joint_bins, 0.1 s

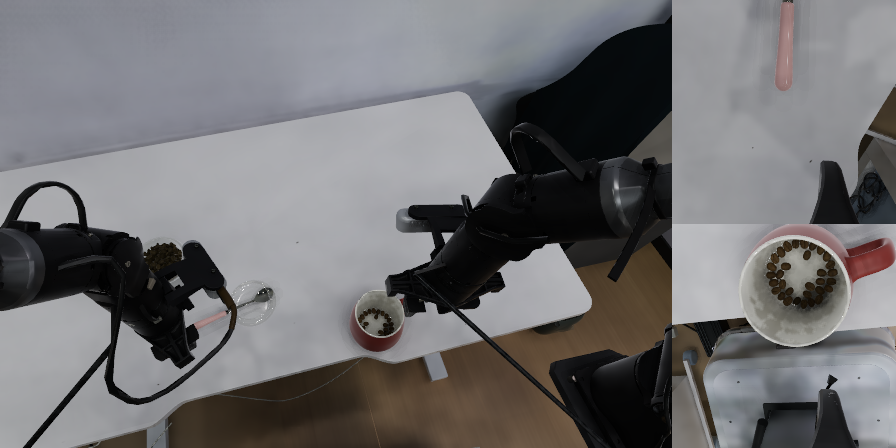R joints 42 93 -37 9 33 45, 165 -121 191, 0 16 -99, -15 -98 -16, 40. L joints -20 101 -39 2 33 42, 222 218 155, -4 0 -100, -91 -42 4, 44. Camera 26 41 704, 49 -13 -86, -25 -97 0

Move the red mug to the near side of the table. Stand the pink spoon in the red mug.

128 128 128 128 128 128 101 127 131 127 129 126 129 103
